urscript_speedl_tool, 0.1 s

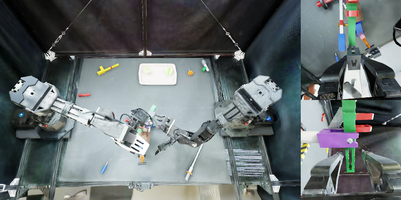R 12 783 285, -87 -1 50, -1 -100 -5, 37. L -71 766 147, 3 100 6, 87 0 -48, 26. Camera 974, 1 91 42, 100 -2 0

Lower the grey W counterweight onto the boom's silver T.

speedl(in_tool([-0.005, -0.006, 0.001, 0.00, 0.00, 0.00]), a=5) # right
rq_move(105) # right
speedl(in_tool([0.000, 0.000, 0.000, 0.00, 0.00, 0.00]), a=5) # left
rq_move(255) # left
